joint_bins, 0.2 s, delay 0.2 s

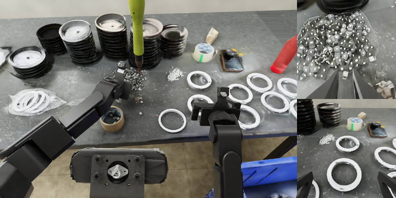R joints -4 6 -2 -120 -5 -1 53, 449 -231 132, 94 -1 -33, 0 -100 3, 99. L joints 43 -18 -52 78 40 22 -47, 598 82 34, 71 -25 -66, -33 -94 -1, 21. Camera 22 -28 665, 63 1 -78, 3 -100 0

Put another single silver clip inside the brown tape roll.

128 128 128 128 128 128 128 253 128 128 128 128 128 128 128 52
